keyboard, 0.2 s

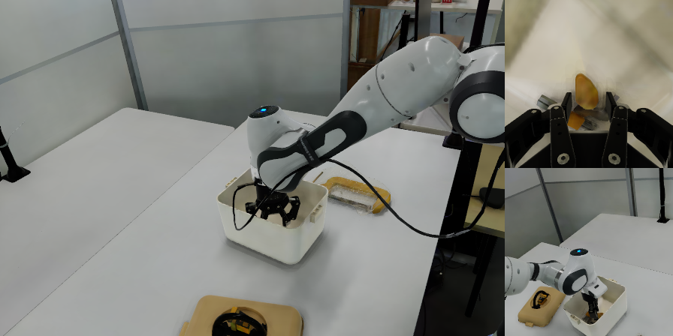R 3 756 843, 2 100 -1, 100 -2 9, 48. Camera 787, -4 55 83, 100 7 0

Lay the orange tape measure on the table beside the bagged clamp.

> f5 x1
